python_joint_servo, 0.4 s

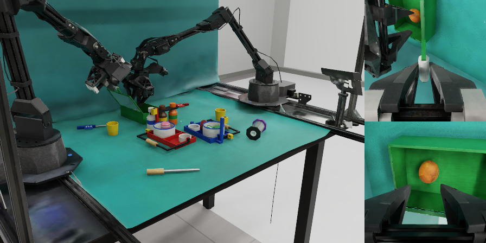R joints -24 38 -18 -11 63 156, 252 9 56, 21 4 -98, -97 -8 -21, 38. L joints 30 -8 39 6 21 105, 213 123 151, 35 -52 -78, -7 82 -57, 11. Camera -876 703 463, 72 -60 -35, -64 -77 0
right.servo_j([-0.424, 0.659, -0.313, -0.198, 1.105, 2.723])
right.gripper.move(0.038)
left.servo_j([0.527, -0.133, 0.672, 0.104, 0.358, 1.830])
left.gripper.move(0.011)

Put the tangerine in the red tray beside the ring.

right.servo_j([-0.432, 0.713, -0.296, -0.202, 1.058, 2.720])
left.gripper.move(0.000)
